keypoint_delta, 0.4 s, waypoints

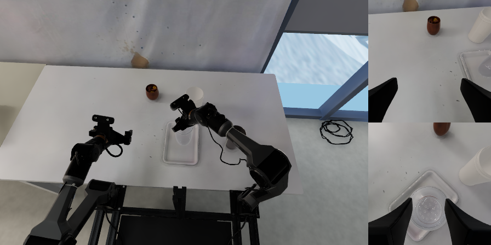R -1 754 451, -35 85 40, 76 0 65, 50. L -272 746 392, 15 69 71, 98 0 -20, 99. Camera 964, 0 87 50, 100 0 0

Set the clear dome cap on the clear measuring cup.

R506488493485496492510497513 L500500500
